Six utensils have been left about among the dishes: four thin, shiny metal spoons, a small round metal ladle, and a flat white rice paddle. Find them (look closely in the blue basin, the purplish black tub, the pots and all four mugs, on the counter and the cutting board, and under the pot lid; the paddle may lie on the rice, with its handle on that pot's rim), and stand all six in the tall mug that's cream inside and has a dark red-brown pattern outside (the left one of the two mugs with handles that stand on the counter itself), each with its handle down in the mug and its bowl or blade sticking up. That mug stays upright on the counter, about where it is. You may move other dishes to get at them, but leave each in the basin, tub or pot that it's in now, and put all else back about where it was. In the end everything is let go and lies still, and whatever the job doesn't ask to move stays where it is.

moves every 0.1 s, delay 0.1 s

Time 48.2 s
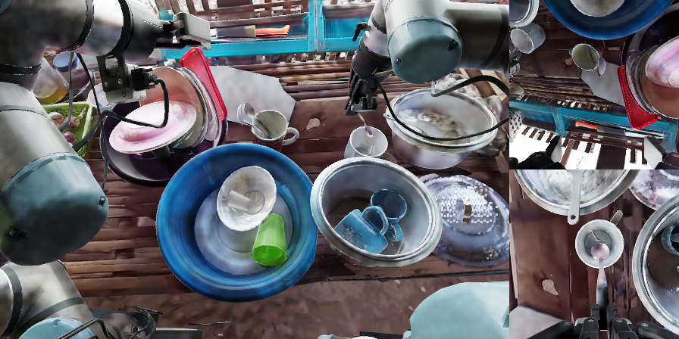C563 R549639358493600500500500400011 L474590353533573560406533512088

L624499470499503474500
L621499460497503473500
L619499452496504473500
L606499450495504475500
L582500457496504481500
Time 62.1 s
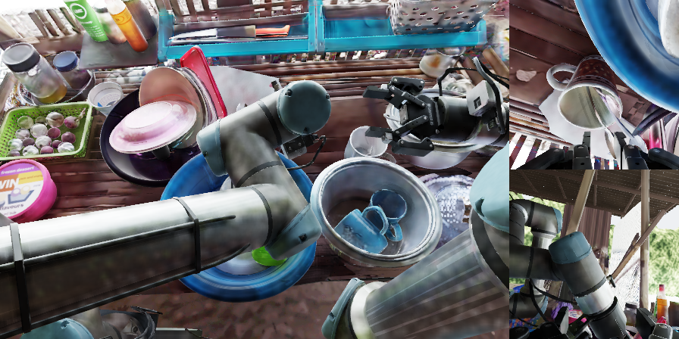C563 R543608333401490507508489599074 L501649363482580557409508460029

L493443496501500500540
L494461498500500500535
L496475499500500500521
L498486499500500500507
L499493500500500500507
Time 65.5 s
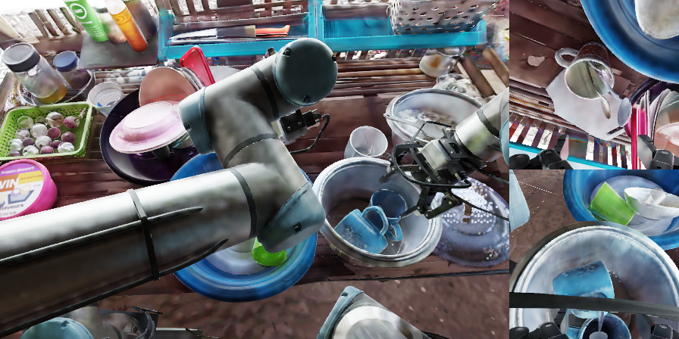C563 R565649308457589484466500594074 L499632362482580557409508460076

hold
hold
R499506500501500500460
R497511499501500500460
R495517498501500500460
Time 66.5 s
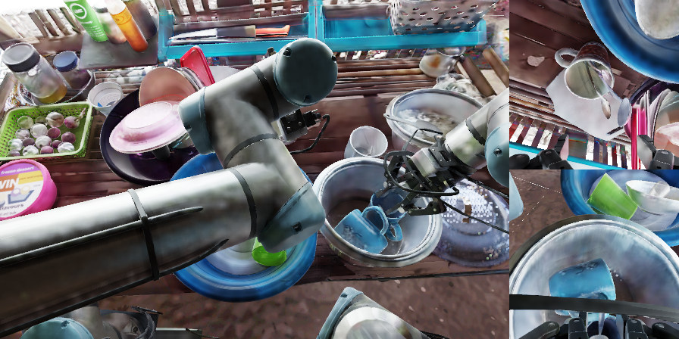C563 R564655308458590485466500594032 L499632362482580557409508460076

R492516497
R494512498
R496507499
R498504499500500500472
R498502500500500500472
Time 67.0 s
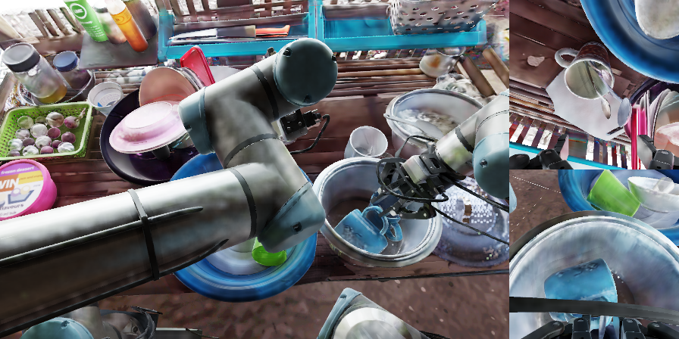C563 R562659307458589485466500594028 L499632362482580557409508460076

R499501500500500500472
hold
R499501499500500500485
R499501499500500500494
R499501499500500500494
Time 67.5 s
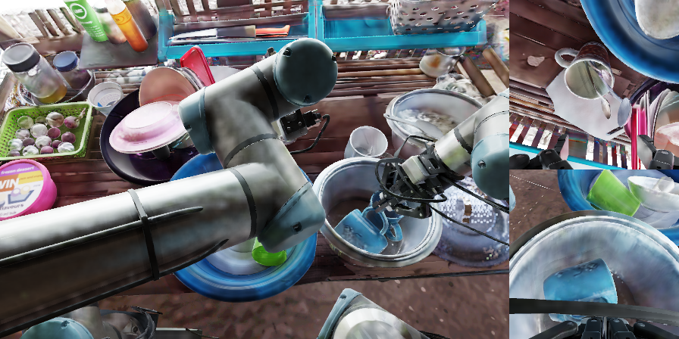C563 R561659307458590485466500594006 L499632362482580557409508460076

R500501499500500500494
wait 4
R499488499
R498477499
R497455499
R497437499
R498422500
R499413500500499501494
R502420503504493504494
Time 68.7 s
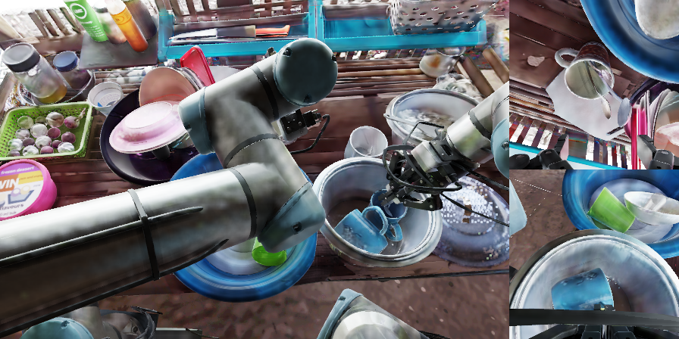C563 R561646307458590485466500594006 L499632362482580557409508460076

R505429506508488506494
R508445509512482509494
R510457512515479511494
R511466513516477512494
R512472514516476512494
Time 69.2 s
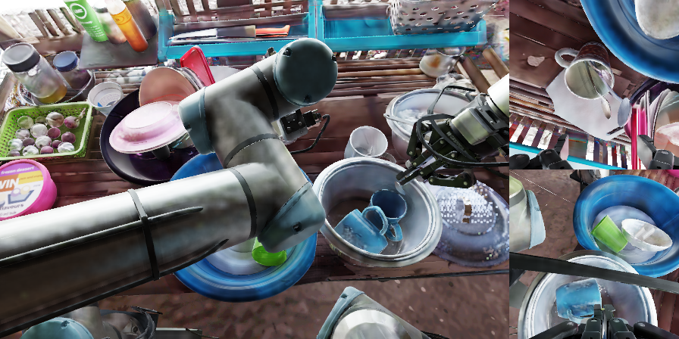C563 R563626309454588487454489588006 L499632362482580557409508460076

R512474515517476512494
R513476515517475512494
R513476515517475512494
R513476515517475512494
R513476515517475512494
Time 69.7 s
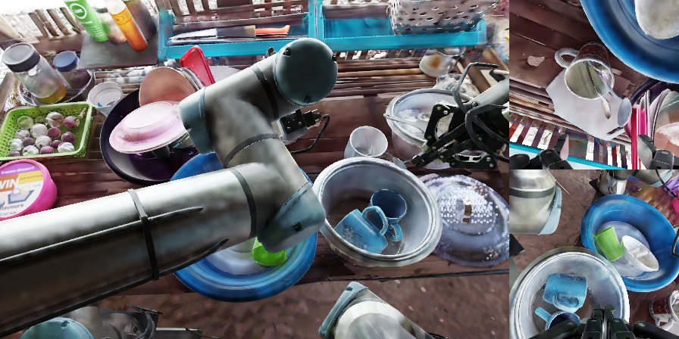C563 R566618314447584489436469570006 L499632362482580557409508460076

R513477515517475512494
R513477515517475513494
R513477515517475513494
R513477515517475513494
R513477515517475513494
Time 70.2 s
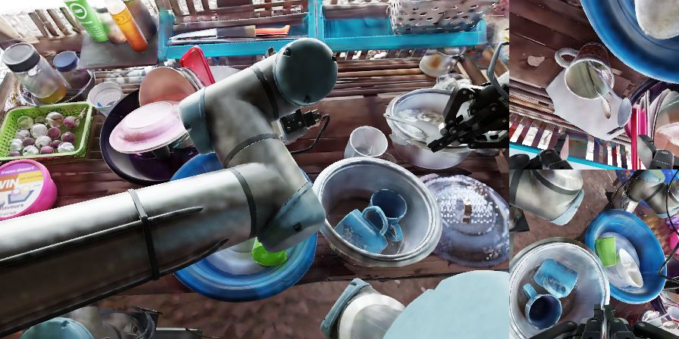C563 R570611318440579488426450544006 L499632362482580557409508460076

R513477515517475512494
R513476515517475512494
R513476515517475512494
R513476514517475513494
R513477514517475513494
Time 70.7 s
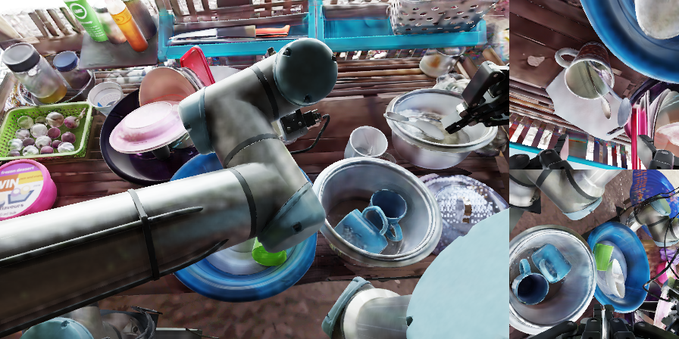C563 R574604322434573485425435514006 L499632362482580557409508460076

R513477514517476513494
R513477515517476513494
R513477515517476512494
R513477515517475512494
R513477514517475512494
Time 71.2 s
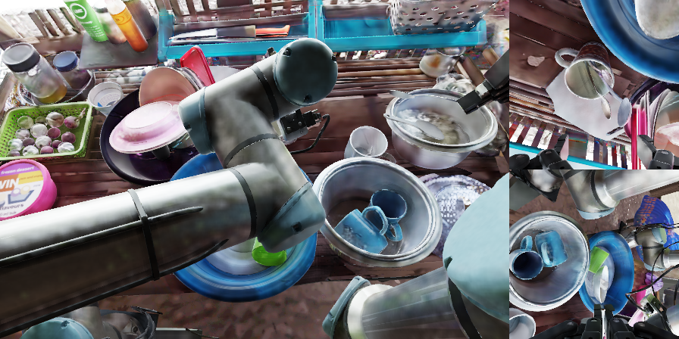C563 R578597327429568480435426483006 L499632362482580557409508460076

R513478514516475512494
R513478513516476512494
R511481511514480510494
R509484509511483509494
R506489506508489506494
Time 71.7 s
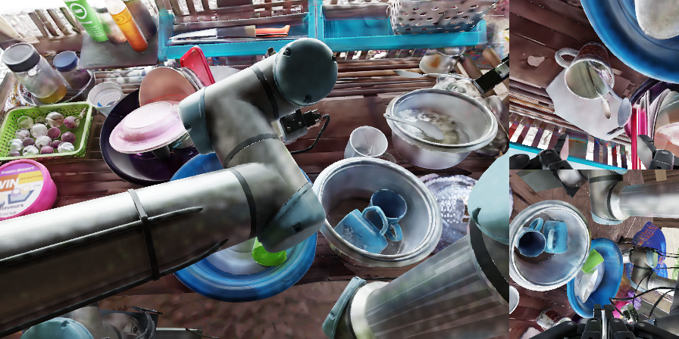C563 R582591331427563473451425456006 L499632362482580557409508460076

R504494504505493504494
R502497502503496502494
R501498501
hold
hold
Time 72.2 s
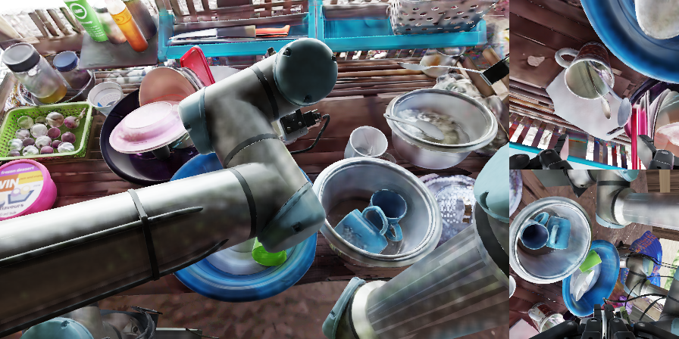C563 R583589332427562471458426448006 L499632362482580557409508460076

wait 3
L504501499500499497500
L518501498498497489500
L539501495496493476500
L564498492492489462500
L588489489488487448500
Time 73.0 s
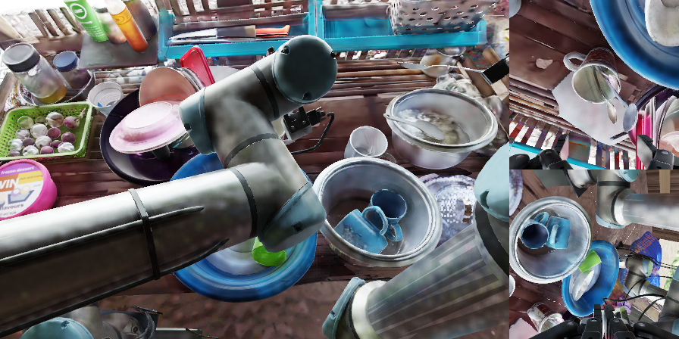C563 R583589332427562470458426448006 L503632362488582556410515458076

L609475486484486438500
L622457482480487431500
L597460485484491446500
L596445481482494445500
L591432477481498445500
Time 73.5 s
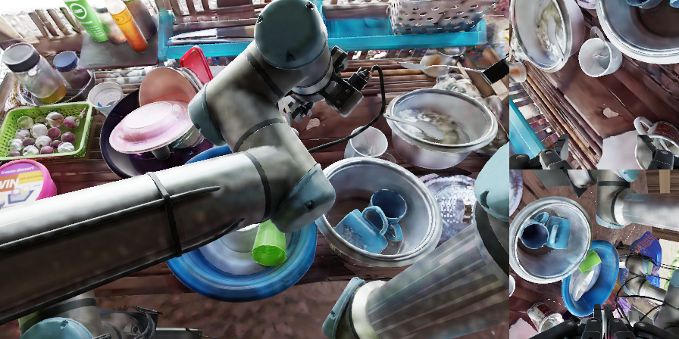C563 R583589332427562470458426448006 L534625357532584543439553442076

L588420472479501444500
L578415469480504447500
L562420469482506454500
L543437475486506466500
L526457483491504478500
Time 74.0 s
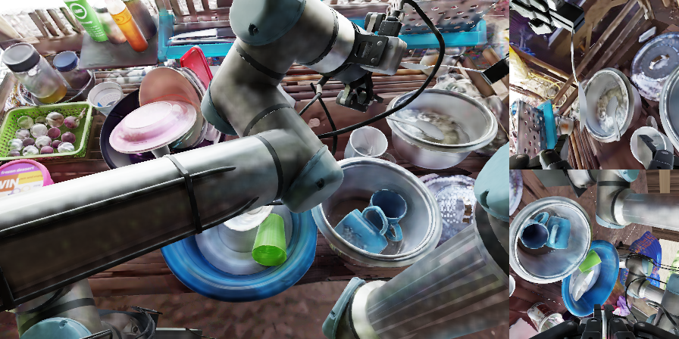C563 R583589332427562470458426448006 L559603349574562527472565429076

L514475490495503488500
L507487495497501494500
L503494498499501497500
L501498500
hold
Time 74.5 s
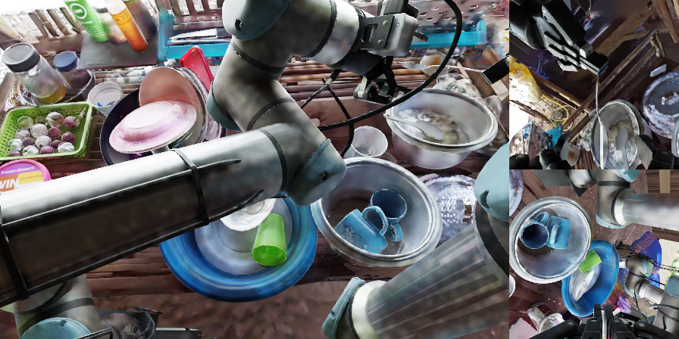C563 R583589332427562470458426448006 L564595345583552521479564426076

hold
hold
hold
hold
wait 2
L500500499500500500460
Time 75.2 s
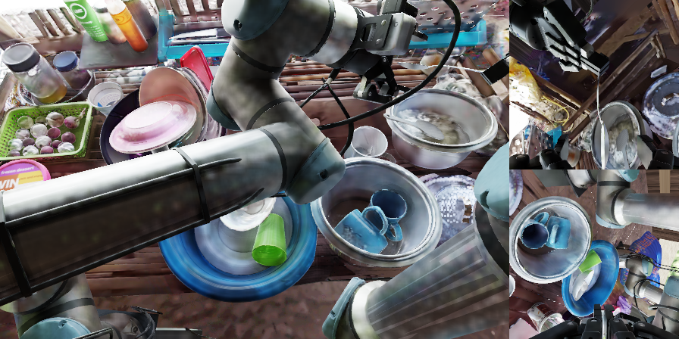C563 R583589332427562470458426448006 L564595345583551521479564426076

L500500499500500500460
L500500499500500500460
hold
L500500500500500500460
L500500500500500500460
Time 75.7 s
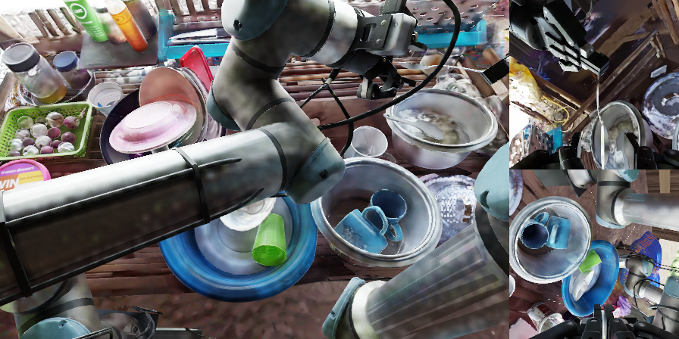C563 R583589332427562470458426448006 L564595345583552521479564426043

L500499500500500500464
L500499500500500500465
L500499500500500500474
L500499500500500500487
L500499500500500500493
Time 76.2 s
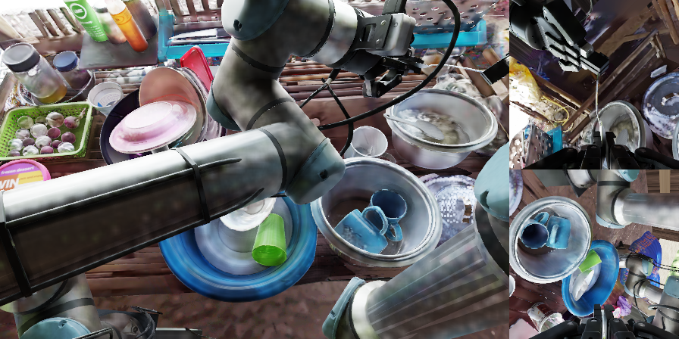C563 R583589332427562471458426448006 L564595345583552521479564426007

L500499500500500500493
R500500500499500500540 L500499500500500500493
R500500500499500500540
R500500500499500500540
R500500500499500500540
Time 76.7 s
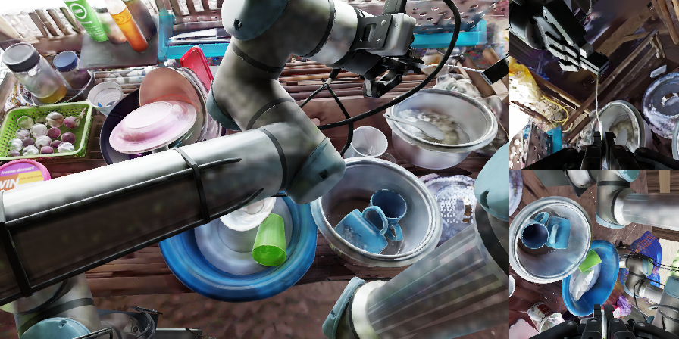C563 R583589332427562470458426448011 L564595345583552521479564426007

R500501501500500500540
R500501501500500500540
R500501500500500500530
R500501500500500500529
R500501500500500500520
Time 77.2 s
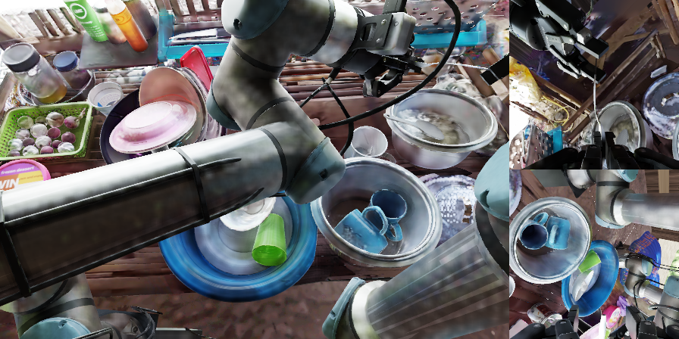C563 R583589332427562470458425448061 L564595345583552521479564426007

R500501500500500500507
hold
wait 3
L499503501501500501494
L497510505504499505494
L492521511509499510494
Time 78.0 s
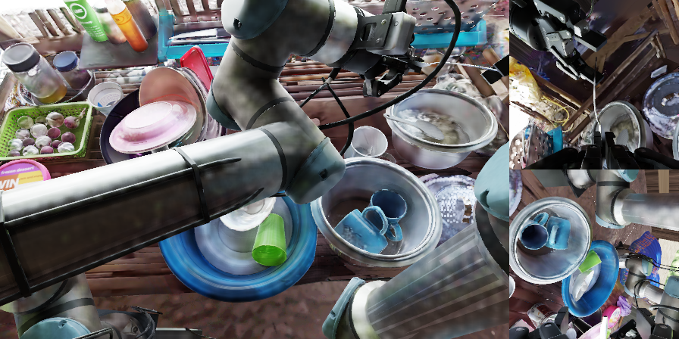C563 R583589332427562470458425448074 L563595346583552521479564426007

L486535518515498516494
L478547525521499523494
L469557531526499531494
L459564535530501538494
L449567538533503545494
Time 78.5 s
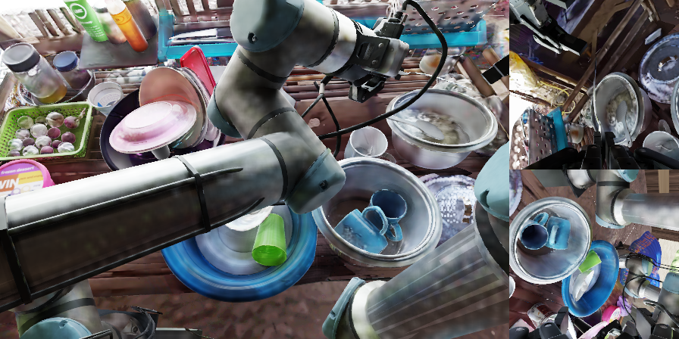C563 R583589332427562470458425448074 L559605352572561532468571438007

L439567538535506551494
L431562537536509556494
L425554535535512561494
L421544532534514563494
L421533529531515565494
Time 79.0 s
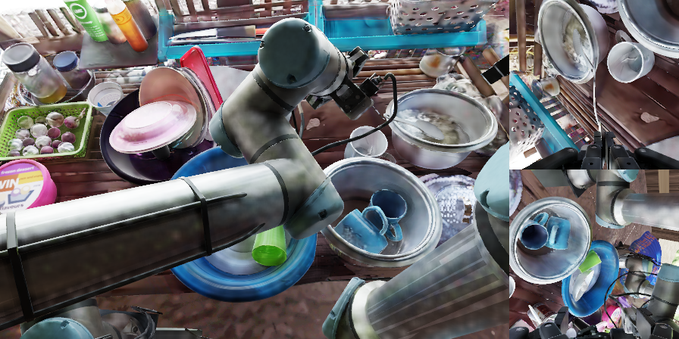C563 R583589332427562470458425448074 L541625363539574555429562467007

L424522525528515564494
L431512521524515561494
L439503517521514557494
L449497514517513550494
L460494510513510541494
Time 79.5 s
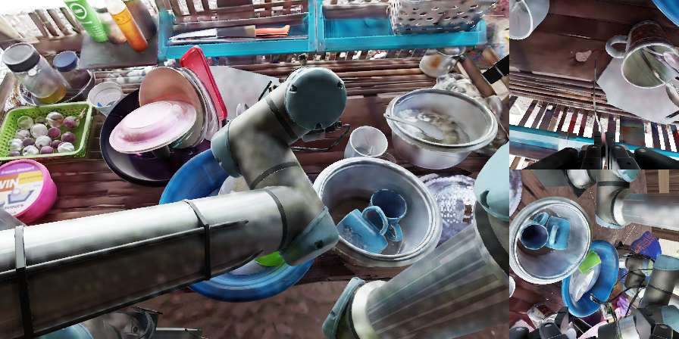C563 R583589332427562470458425448074 L519631371501568574401511492007

L472494507509508531494
L482496504506505520494
L490498502503503512494
L495499500502501506494
L497500500501501503494
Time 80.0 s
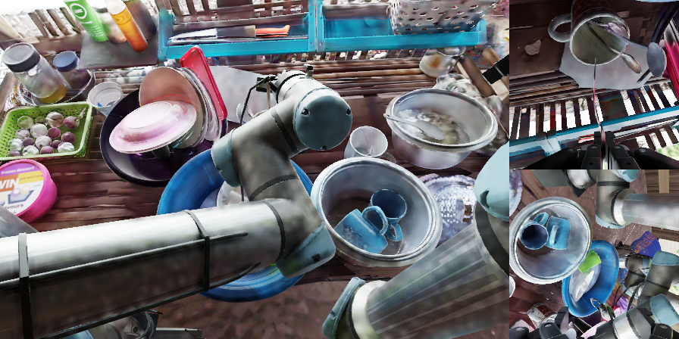C563 R583589332427562470458425448074 L511629374488558580402482499007

hold
hold
hold
hold
hold
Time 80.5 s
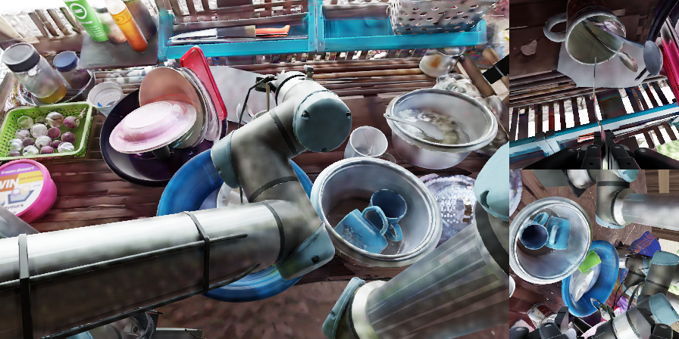C563 R583589332427562470458425448074 L510629374488558581402480500007

L500507499
L499512499
L499518499500500501494
L499521499
L499523499
L499524499
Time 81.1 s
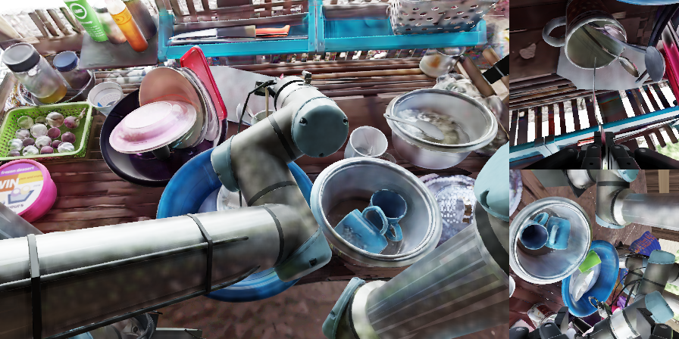C563 R583589332427562470458425448074 L510633373488557581402479500007

L500525500
L500526500
L500526500499500501494
L500526500
L500526500
